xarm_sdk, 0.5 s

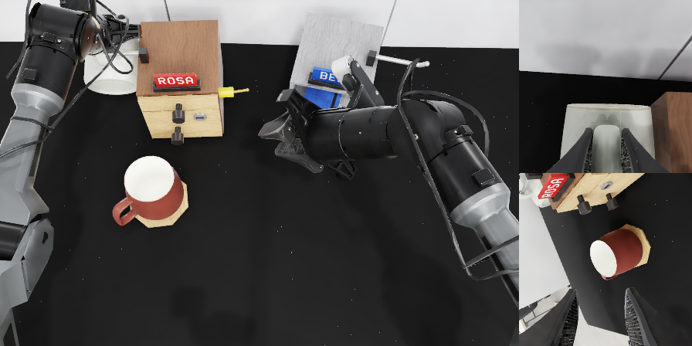R 347 -44 250, 31 66 -68, -38 -57 -73, 30. L 576 226 176, 61 4 -79, 6 -100 -1, 18. Camera 22 -14 884, 40 -1 -92, -2 -100 0
right.set_servo_cartesian([346.5, -43.7, 249.9, -133.1, 3.9, -29.0])
right.set_gripper_position(258)
left.set_servo_cartesian([575.9, 226.5, 176.4, -179.6, -37.4, 3.0])
left.set_gripper_position(150)

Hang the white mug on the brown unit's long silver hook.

right.set_servo_cartesian([346.4, -43.5, 249.9, -133.1, 4.0, -29.0])
right.set_gripper_position(257)
left.set_servo_cartesian([575.4, 227.7, 173.5, -179.0, -37.1, 2.6])
left.set_gripper_position(327)
